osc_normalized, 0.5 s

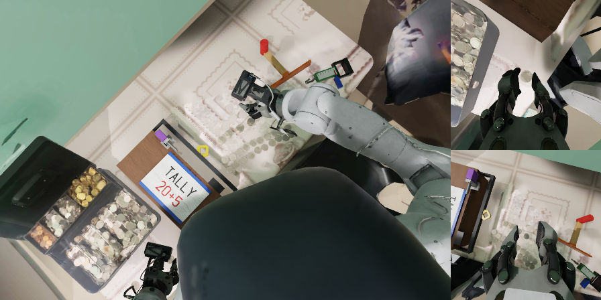R 440 -124 191, 50 50 -71, 71 -71 0, 36. L 70 237 72, 38 -25 -89, -50 -86 2, 21. Camera 190 20 1054, 15 -5 -99, -32 -95 0

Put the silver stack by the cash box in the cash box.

[0.000, 0.000, 0.000, 0.000, 0.000, 0.000, 0.40, 0.112, 0.078, 0.121, -0.054, 0.022, -0.042, 1.00]
